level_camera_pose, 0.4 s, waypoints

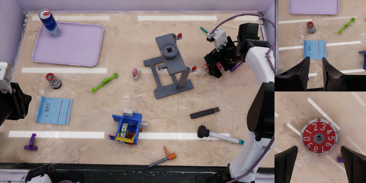R 314 858 457, -33 86 39, 74 -3 68, 85. L -341 620 235, 7 56 82, 100 0 -9, 23. Camera 907, -2 93 37, 100 2 0
R579715364467586539574497568085 L415655309507556582600500491023

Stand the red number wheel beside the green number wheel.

R578716366467585540574497568085 L415656309507557582600500492022
